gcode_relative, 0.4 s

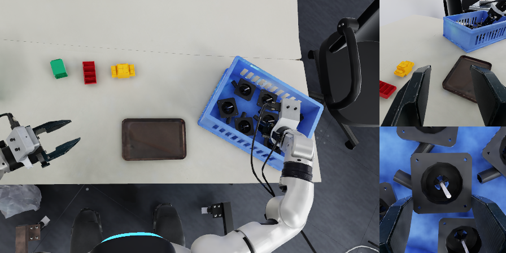R 300 -390 53, 41 -9 -91, -23 -97 -1, 53. L 275 125 180, 44 -89 -14, -90 -45 1, 39. Camera 141 3 860, 20 -19 -96, -6 -98 18

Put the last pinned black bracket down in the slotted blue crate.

T1 G91 G1 X0.7 Y-0.5 Z-4.1 A0.2 B-0.1 C0.1 S11.7
T2 G91 G1 X0.5 Y0.0 Z0.0 A0.0 B0.0 C0.0 S40.4
